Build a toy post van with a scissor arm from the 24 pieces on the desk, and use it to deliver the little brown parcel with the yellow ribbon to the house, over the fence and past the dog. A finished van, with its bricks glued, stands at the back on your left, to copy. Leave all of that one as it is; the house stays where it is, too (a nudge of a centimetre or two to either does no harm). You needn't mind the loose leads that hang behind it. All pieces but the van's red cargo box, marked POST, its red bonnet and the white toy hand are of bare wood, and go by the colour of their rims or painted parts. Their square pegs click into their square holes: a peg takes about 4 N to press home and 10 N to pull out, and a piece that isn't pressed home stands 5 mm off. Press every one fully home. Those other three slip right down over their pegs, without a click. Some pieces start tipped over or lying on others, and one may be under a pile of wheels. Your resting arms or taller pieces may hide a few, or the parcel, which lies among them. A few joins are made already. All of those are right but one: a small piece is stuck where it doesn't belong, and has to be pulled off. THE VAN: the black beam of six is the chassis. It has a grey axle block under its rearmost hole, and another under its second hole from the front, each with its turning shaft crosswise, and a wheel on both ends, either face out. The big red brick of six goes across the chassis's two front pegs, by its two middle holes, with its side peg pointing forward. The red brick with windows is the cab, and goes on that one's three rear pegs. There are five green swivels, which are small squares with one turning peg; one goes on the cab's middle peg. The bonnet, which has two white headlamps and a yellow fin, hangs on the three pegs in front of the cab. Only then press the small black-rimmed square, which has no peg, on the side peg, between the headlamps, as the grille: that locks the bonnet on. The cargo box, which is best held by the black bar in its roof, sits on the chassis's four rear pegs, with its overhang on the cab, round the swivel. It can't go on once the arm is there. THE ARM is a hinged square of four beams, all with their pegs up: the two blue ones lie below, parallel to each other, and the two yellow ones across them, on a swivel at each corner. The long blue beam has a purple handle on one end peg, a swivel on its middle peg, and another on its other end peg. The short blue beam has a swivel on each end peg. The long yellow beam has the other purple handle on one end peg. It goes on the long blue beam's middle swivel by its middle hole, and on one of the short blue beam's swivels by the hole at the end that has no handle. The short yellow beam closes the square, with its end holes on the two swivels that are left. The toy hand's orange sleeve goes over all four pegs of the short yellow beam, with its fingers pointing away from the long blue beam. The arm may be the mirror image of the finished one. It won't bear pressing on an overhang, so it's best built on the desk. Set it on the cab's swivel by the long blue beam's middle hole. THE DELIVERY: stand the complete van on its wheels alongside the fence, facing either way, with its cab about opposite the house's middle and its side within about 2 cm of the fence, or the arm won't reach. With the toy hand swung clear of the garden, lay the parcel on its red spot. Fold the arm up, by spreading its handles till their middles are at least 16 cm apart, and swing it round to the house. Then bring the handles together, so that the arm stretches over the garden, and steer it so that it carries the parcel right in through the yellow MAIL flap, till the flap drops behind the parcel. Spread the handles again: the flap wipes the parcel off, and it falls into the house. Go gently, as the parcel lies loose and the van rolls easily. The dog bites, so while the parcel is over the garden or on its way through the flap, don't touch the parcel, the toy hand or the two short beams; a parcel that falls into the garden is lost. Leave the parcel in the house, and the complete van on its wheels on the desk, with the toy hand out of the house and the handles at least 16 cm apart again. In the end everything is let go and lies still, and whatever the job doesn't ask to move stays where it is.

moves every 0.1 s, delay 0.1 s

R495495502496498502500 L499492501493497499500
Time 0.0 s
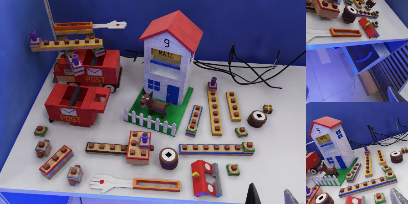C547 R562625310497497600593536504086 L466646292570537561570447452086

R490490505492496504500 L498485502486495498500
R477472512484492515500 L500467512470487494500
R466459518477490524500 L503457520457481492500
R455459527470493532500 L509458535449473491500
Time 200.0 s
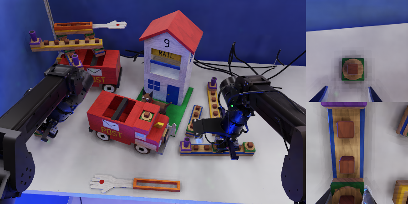C547 R554669363487599501498499600030 L423665377441580509515500599043

R505513492496500497490
R505513493496500497490
R505513493495500497490
R505513493495500497490
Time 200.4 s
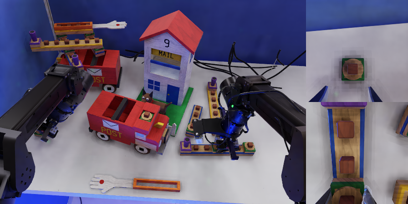C547 R554669363486599501498499600030 L423665377441580509515500599043

R505513492496500497490
R505513492496500497490
R505513493496500497490
R505513493495500497490
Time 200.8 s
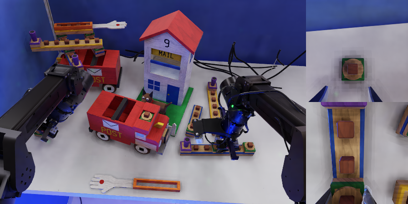C547 R554669363486599501498499600030 L423665377441580509515500599043

R505513492495500497490
R505513492496500497490
R505513493496500497490
R505513493495500497490
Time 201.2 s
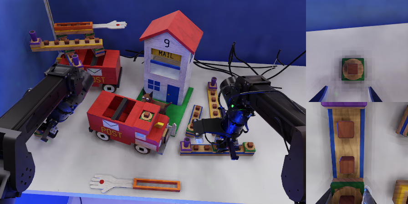C547 R554669363486599501498499600030 L423665377441580509515500599043

R505513493495500497490
R505513492496500497490
R505513492496500497490
R505513493496500496490
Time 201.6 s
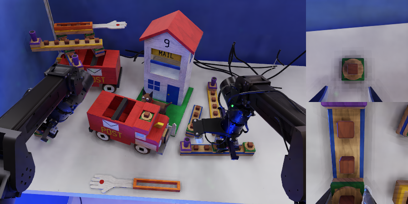C547 R554669363486599501498499600030 L423665377441580509515500599043

R505513493496500496490
R505513493495500497490
R504509495497500498490
R502504498499500499490
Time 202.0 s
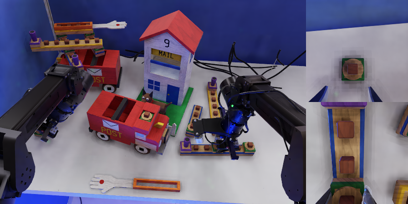C547 R554669363486599501498499600030 L423665377441580509515500599043

R501501500500500499490
R500498501501500500490
R500499501500500500516
R500499501500500500516
R500499500500500500513
hold
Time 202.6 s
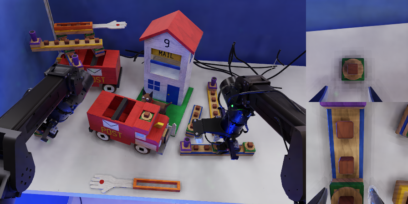C547 R554669363486599501498499600044 L423665377441580509515500599043

hold
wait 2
R501491500
R503483500
R502476501501505499500
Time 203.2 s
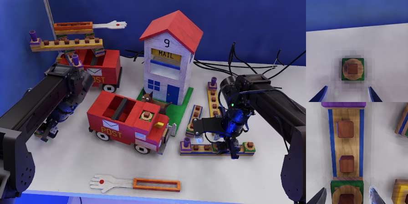C547 R554667363486599500498499600045 L423665377441580509515500599043

R502473502501510498500
R496480510502529496500
R491490516503545495500
R485497520505558496500
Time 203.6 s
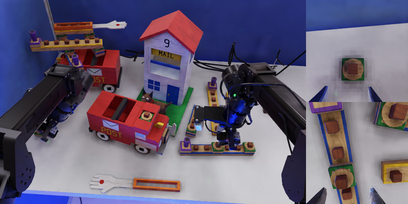C547 R554659366490599505520497598045 L423665377441580509515500599043

R484501524508565498500
R483501525511567501500
R481499526513568504500
R480497525516567508500
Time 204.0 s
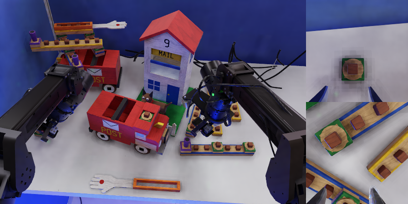C547 R547659373501598518582489557045 L423665377441580509515500599043

R480496524517566510500
R483496521516555511500
R486497517515545510500
R495504514510527506500
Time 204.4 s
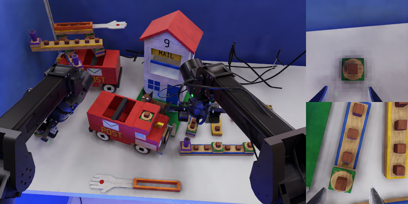C547 R538659380508595532599496486045 L423665377441580509515500599043

R501510512506513502500
R503509508503504500500
R504504505502502499500
R503499504
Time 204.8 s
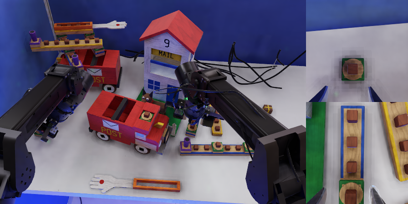C547 R537662382510593535596501471045 L423665377441580509515500599043

R502499504
R502499504
R502499503
R502499503
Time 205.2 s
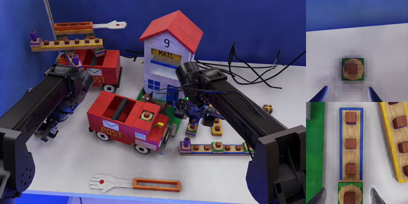C547 R538662383510593535595501470045 L423665377441580509515500599043

R501499502
hold
hold
hold
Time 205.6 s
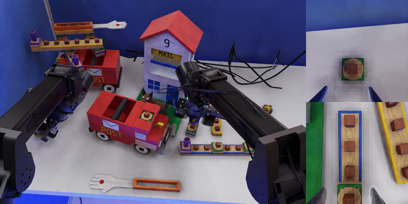C547 R538661383511593536595501470045 L423665377441580509515500599043

R501508503
R502515506
R503523509
R504527510
R504521509
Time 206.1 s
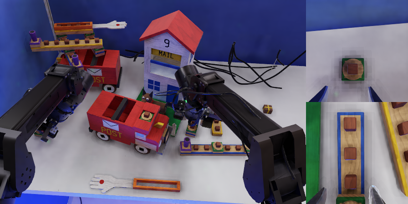C547 R538668386511592536595501469045 L423665377441580509515500599043

R502514507
R500504504501500500460
R498501502500499500460
R499500500500499500469
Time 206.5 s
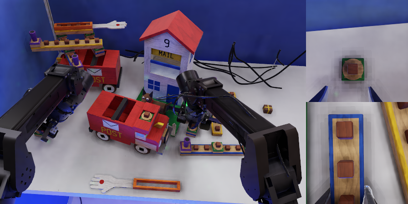C547 R540673388512592536595500468031 L423665377441580509515500599043

R499500499500499500470
R499500499500499500470
hold
hold
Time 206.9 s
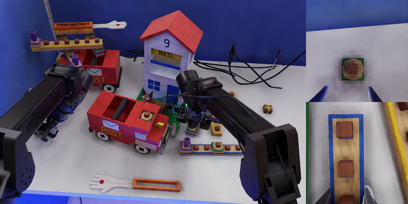C547 R540673388512592537595500468031 L423665377441580509515500599043

hold
hold
hold
R500491499
R500482499
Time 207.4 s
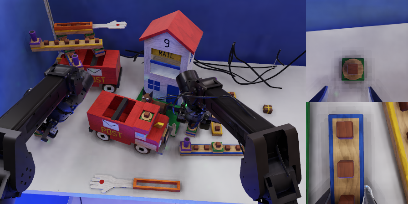C547 R540673388512592537595500469031 L423665377441580509515500599043

R500464499
R500449500
R511455492496490498490
R522470483490479495490
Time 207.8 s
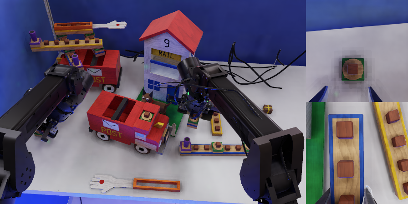C547 R539660388511592537596501471031 L423665377441580509515500599043

R538487469484460493490
R548490462483446494490
R547491455486436499490
R542495450489433503490
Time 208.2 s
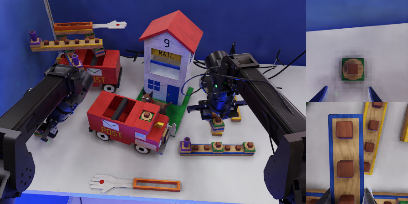C547 R554654376502598521598494521031 L423665377441580509515500599043

R533498445495431508490
R527498442499430512490
R519498442507434516490
R513501442511438518490
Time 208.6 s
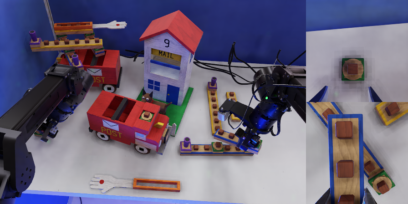C547 R568654354480598504551507586031 L423665377441580509515500599043

R505509460511455515490
R501517477510470511490
R497520491507485507490
R497517499504494504490
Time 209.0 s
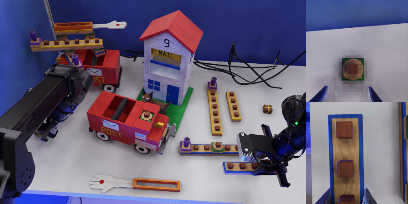C547 R572660339464593499502502600031 L423665377441580509515500599043

R497508503502498503490
R497502502
R497500500
R497500500
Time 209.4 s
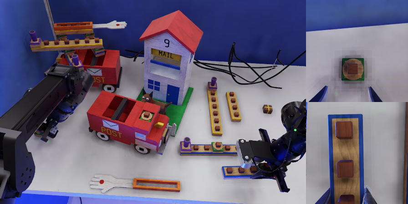C547 R572663339463593500498499600031 L423665377441580509515500599043

R497499500
R498499500
hold
hold
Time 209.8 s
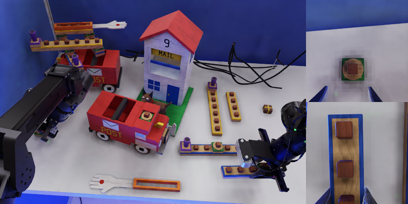C547 R571663340461592500498499600031 L423665377441580509515500599043

hold
hold
hold
R498506499
R497512499500501500490
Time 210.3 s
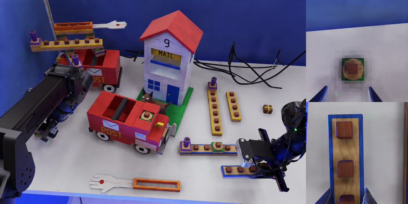C547 R571663339461592500498499600031 L423665377441580509515500599043

R496520499
R496524500
R497519501
R499512502
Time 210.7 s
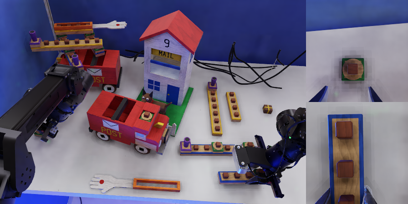C547 R570670338460592499498500600031 L423665377441580509515500599043

R500505502
R499503500
hold
hold
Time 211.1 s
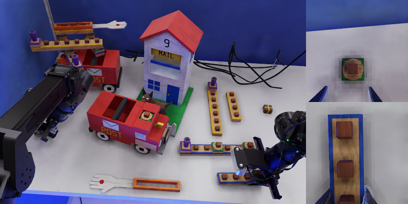C547 R570672339461592500498499600031 L423665377441580509515500599043

hold
hold
hold
hold
R500502500500501500490
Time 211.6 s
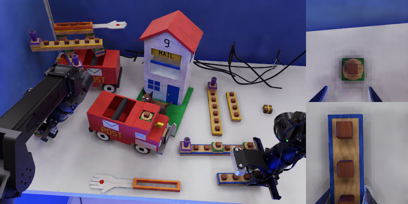C547 R570672339461592500499499600031 L423665377441580509515500599043

R500504500
R500503500
hold
hold
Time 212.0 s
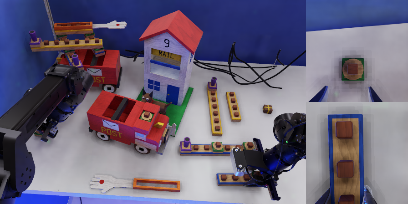C547 R570673339461592500500499600031 L423665377441580509515500599043

hold
R500501501500500500515
R500500501500500500515
R500500500500500500513
hold
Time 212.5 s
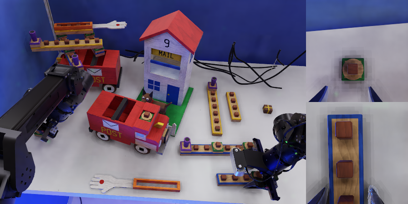C547 R570673339460592500500499600043 L423665377441580509515500599043

hold
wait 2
R504492500
R507484500
R511470500
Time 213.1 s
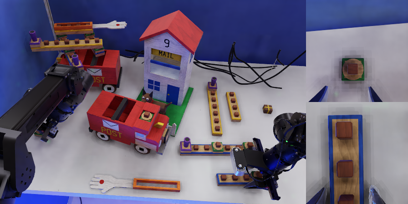C547 R570672339460592500500500600045 L423665377441580509515500599043

R513461499
R511465507498509497500
R508474516495517494500
R509487535493537490500
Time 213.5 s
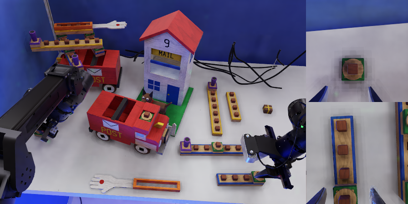C547 R574659342462592503506500600045 L423665377441580509515500599043

R511496550492552487500
R511501560495563489500
R511501563499568491500
R508498563504569496500 L495505503
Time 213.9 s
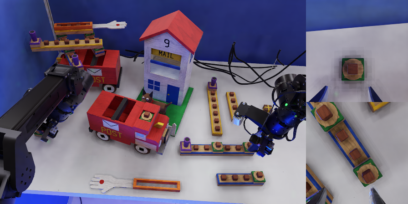C547 R576657360480597514563502578045 L423665377441580509515500599043

R506497562509569498500 L491510506
R504496556512563502500 L487517507
R503496551514558504500 L483520506
R504501536511540504500 L486517505
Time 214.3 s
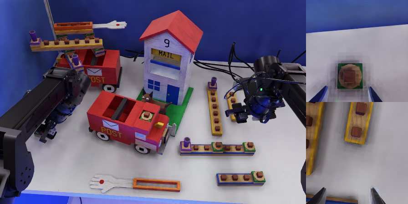C547 R576657382500595531600497509045 L420669378441580508515501599043

R504506524507524502500 L491512504
R505504512504510500500 L495506503500501500460
R505500507503505498500 L499503501500501500460
R504497505502502498500 L500501501500501500470
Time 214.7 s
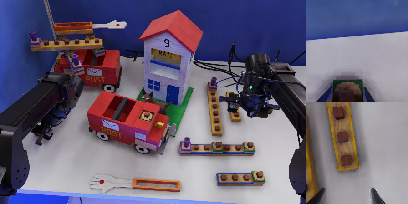C547 R576659388505593536598501482045 L417673379441580508515501599031

R504497504502501498500 L500501501500501500470
R504497504 L500501500500500500470
R504498504
R503498503
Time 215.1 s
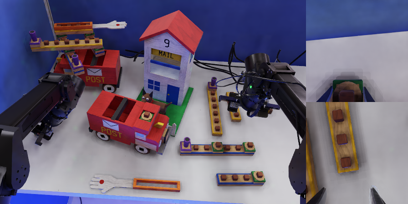C547 R576659389506593536598501481045 L417673379440580509516501599031

R502498502
R502498502
hold
hold
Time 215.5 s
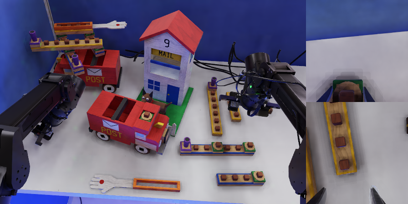C547 R577658390507592537598500481045 L417673379440580509516501599031

hold
hold
L501492500
L501483500
L501466492
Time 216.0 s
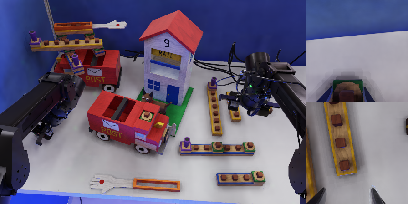C547 R577658390507592538598500481045 L417672379441580509516501599031

L501454483
L503447465
L505448451
L510461448500504499490
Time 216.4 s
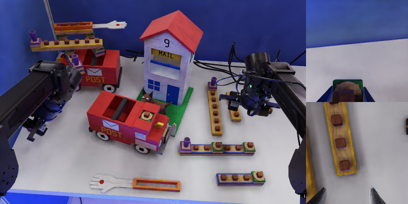C547 R577658390507592538598500481045 L418657370441581507516502599031

L515472452499508498490
L536487465495521494490
L554496476491532491490
L570503490490541489490
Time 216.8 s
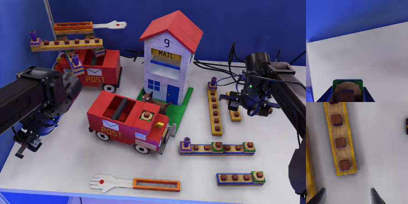C547 R577658390507592537598500481045 L428648353448584513532505595031

L573504497489545490490
L575504500491547491490
L575503500493547492490
L575501500495547493490
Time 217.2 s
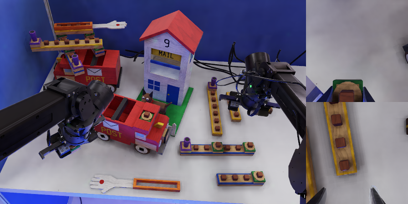C547 R577658390507592537598500481045 L456651350472593524578507562031

L575500499496546493490
L576500495498546494490
L576498492500546494490
L576496489502546494490
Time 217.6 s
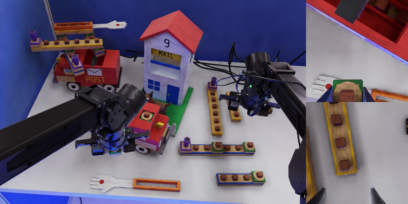C547 R577658390507592537598500481045 L484652348498596528600500509031

L575495487503546493490
L574494482505546493490
L573494479507546493490
L573492475509546492490
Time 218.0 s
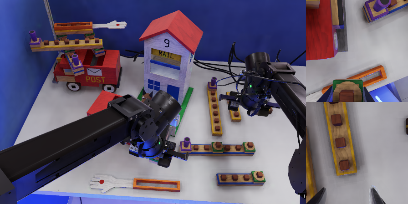C547 R577658390507592537598500481045 L511651341522594525588492454031

L572491473509547491490
L571490470511547490490
L570491468513547489490
L565493473513544488490
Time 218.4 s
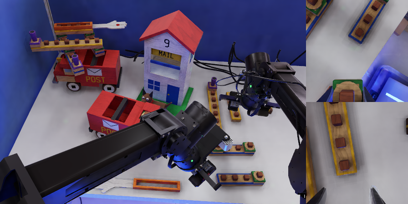C547 R577659390507592537598500481045 L537650331544588515547491412031

L559496478513540488490
L538505501510528491490
L521513520507517494490
L505522534503508497490
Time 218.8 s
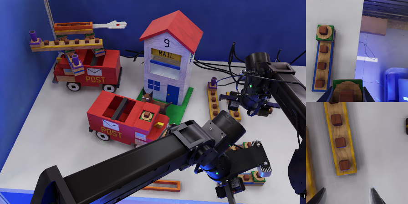C547 R577659390507592537598500481045 L556651325559581503505500400031

L495528542501503499490
L495524528
L497518511
L504504499501503498490
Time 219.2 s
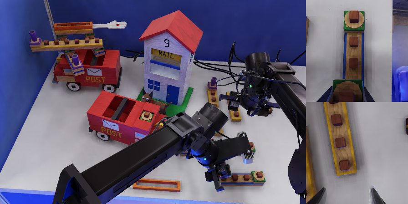C547 R577659390507592537598500481045 L554663339559581502503500400031

L507497498501502497490
L505495499
L504494500
L504494500
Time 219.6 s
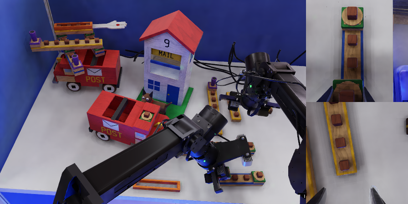C547 R577659390507592537598500481045 L554664339559581501502500400031

L504494499
L503495499
L502496500
L501497500
